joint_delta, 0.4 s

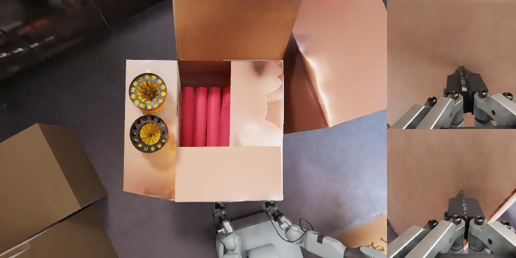R joints -60 59 -45 70 13 21 41, 351 -56 430, 86 35 -36, 47 -83 32, 0. L joints 78 -77 -6 -67 -43 -33 -8, 417 213 431, 93 8 -36, 23 -89 39, 0. Camera 723 268 1794, 8 -2 -100, -24 -97 0

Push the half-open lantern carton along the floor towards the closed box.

R511491506507513497483500 L485508526491496509471500
